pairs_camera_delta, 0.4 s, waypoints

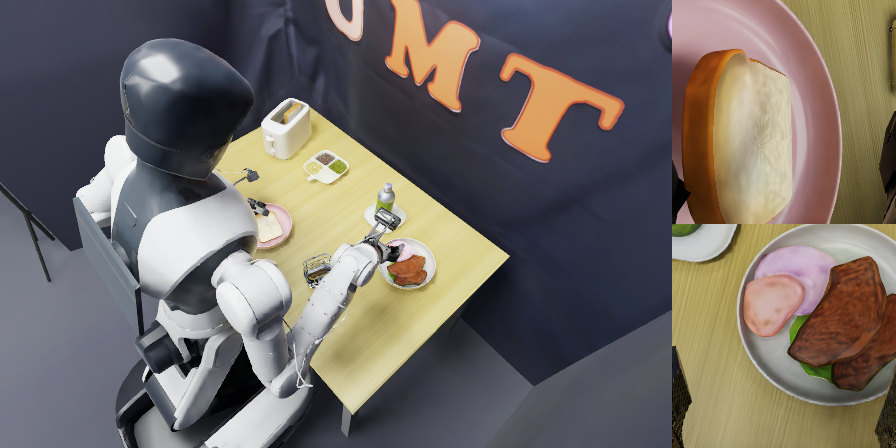R 162 58 1234, 49 -21 85, 80 51 -33, 85. L -257 -42 1469, 86 39 34, 32 10 -94, 85. Camera 1256, 0 -58 -81

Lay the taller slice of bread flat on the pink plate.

R: grip=-1 | L: position x=-9 y=-24 z=-7 rotation rx=-0.2 ry=-0.4 rz=+0.2 grip=+35
